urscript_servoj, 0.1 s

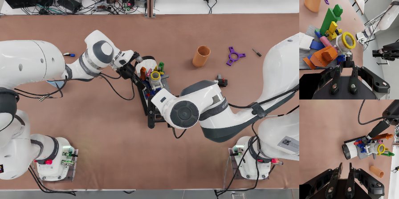R joints -25 36 113 -133 -55 104 26, 148 -70 278, 33 0 -94, 94 1 33, 26. L joints -78 9 34 -130 -71 120 64, 271 33 223, -43 -65 -62, -67 -23 71, 32. Camera -87 14 1038, 35 0 -94, -1 -100 0
servoj([-0.4277, 0.6292, 1.9801, -2.3249, -0.9683, 1.8225, 0.4602]) # right
rq_move(178) # right
servoj([-1.3636, 0.1487, 0.5897, -2.2655, -1.2453, 2.0894, 1.1129]) # left
rq_move(160) # left

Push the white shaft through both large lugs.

rq_move(179) # right
servoj([-1.3645, 0.1629, 0.5861, -2.2487, -1.2523, 2.0894, 1.1129]) # left
rq_move(255) # left
